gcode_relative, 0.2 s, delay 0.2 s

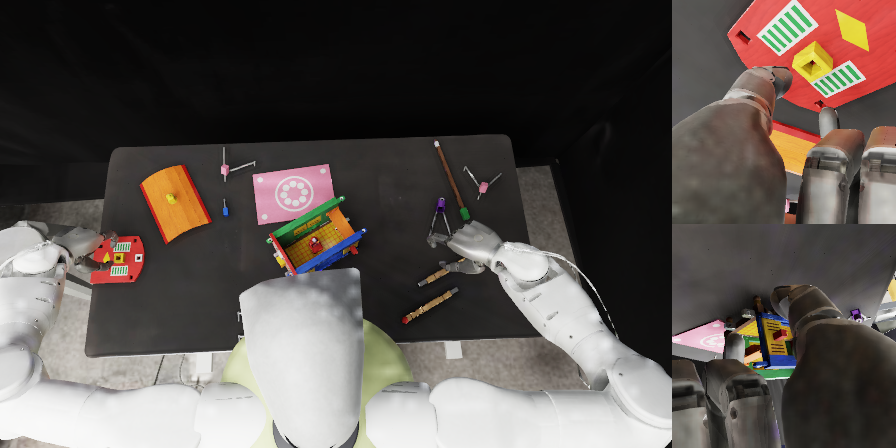R 353 -295 142, 11 37 -92, -88 -39 -27, 36, tips -43 -70 201, -39 -113 199, -20 -74 103, 1 -77 96, 20 -84 87. L 400 542 60, 0 -10 -100, 100 0 0, 35, tips -47 71 200, -44 114 200, -20 74 102, 0 76 96, 18 82 86. Camera 58 -20 1217, 33 -2 -94, -3 -100 1

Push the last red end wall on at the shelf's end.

T1 G91 G1 X1.0 Y-2.3 Z0.5 A-0.7 B-1.4 C0.9 S38.4
T2 G91 G1 X0.0 Y0.0 Z0.0 A0.0 B0.0 C0.0 S37.5
